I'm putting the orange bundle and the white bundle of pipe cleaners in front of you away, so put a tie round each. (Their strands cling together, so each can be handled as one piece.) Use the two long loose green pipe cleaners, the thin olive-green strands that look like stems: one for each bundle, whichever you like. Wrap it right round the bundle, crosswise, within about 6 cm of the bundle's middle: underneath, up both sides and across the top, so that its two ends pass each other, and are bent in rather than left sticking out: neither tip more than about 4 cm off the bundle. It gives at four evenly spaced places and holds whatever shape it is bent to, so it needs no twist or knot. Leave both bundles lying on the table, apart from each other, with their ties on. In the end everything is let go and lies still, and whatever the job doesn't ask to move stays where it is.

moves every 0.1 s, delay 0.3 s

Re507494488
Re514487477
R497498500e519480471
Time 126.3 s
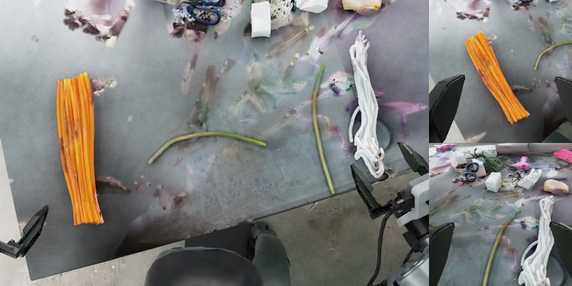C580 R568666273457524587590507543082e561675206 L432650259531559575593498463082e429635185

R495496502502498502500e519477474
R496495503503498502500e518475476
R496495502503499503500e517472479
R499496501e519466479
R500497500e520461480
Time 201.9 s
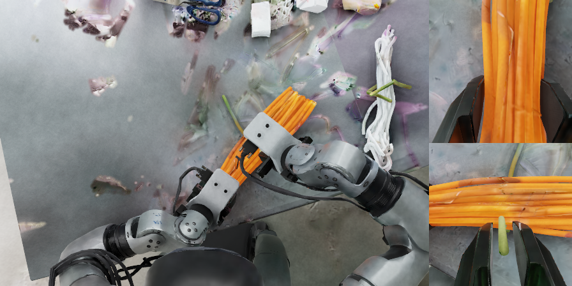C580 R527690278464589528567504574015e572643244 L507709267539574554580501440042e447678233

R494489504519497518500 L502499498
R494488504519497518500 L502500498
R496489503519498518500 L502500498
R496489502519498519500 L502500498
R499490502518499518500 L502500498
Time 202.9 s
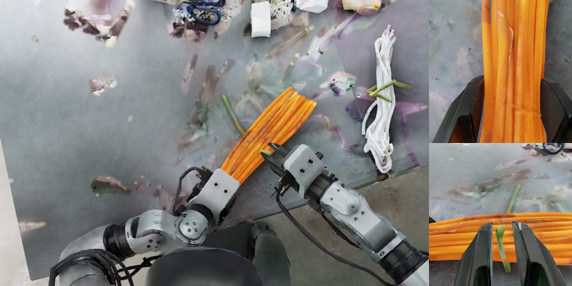C580 R527688279429533562567504574015e580652217 L507709267539574554580501440042e447678233

R501497495515499516500 L502500498
R501500494509499510500 L502500498
R501502493504499504500 L502500498
R499504493 L503500498
R498504494 L502499498
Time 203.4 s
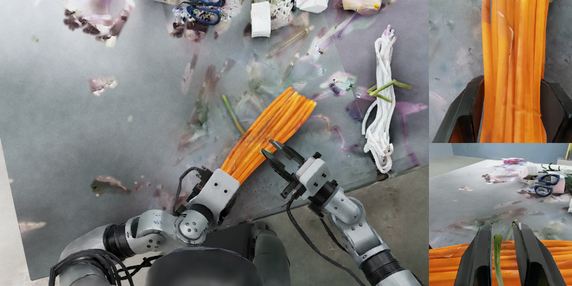C580 R527686280425502566566502575015e575662212 L507709267539574554580501440042e447678233

R498504494 L502500498
R498504494 L502500498
R497503495 L502500498
R497501497 L502500498
R498501498 L502500498
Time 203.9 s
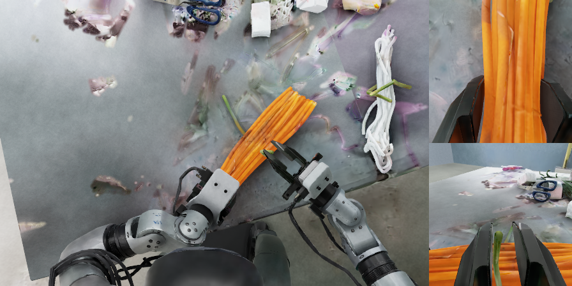C580 R528686280425499566566501575015e574664212 L507709267539574554580501440042e447678233

L502500498
L502500498
L502500498
L502500498
R500500500500500500484 L502500498
R500500500500500500484 L502499498
R500500500500500500494 L502499498
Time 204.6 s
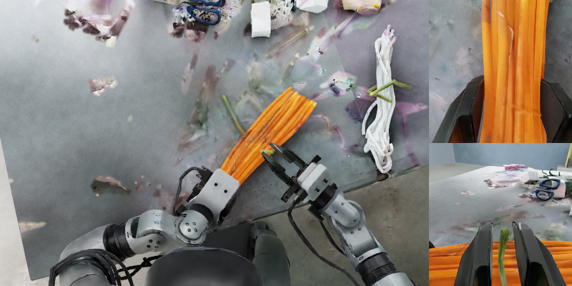C580 R527687279424499565565502576015e574664212 L507709267539574554580501440042e447678233

L502500498
L502500498
L502500498
R498501502494500493499 L502500498
R495502504489500487499 L502500498
R493504506485500482499 L502500498
R493506507483501483499 L502500498
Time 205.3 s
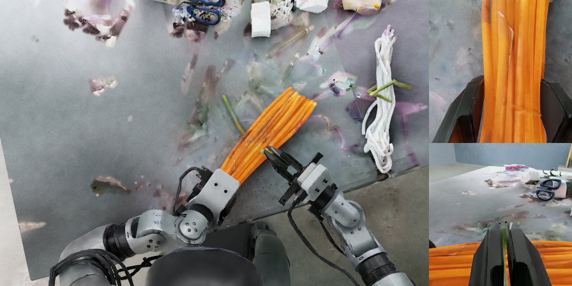C580 R527687279424501565565502576002e575662213 L507709267539574554580501440042e447678233

R493507506482502483499 L502500498
R494508505481502482499 L502500498
R494509505482502482499 L502500498
R495510504481501481499 L502500498
R495509504482501482499 L502500498
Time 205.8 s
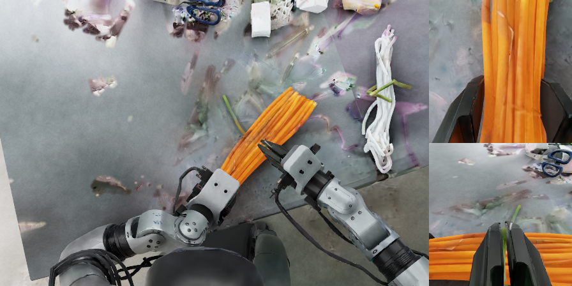C580 R524686281427532561564501577002e579653219 L507709267539574554580501440042e447678233

R496511502482502481499 L503500498
R497512502482502481498 L503500498
R497513502481502481498 L502499498
R498513501482502483499 L502499498
R499512500484502485498 L503499498
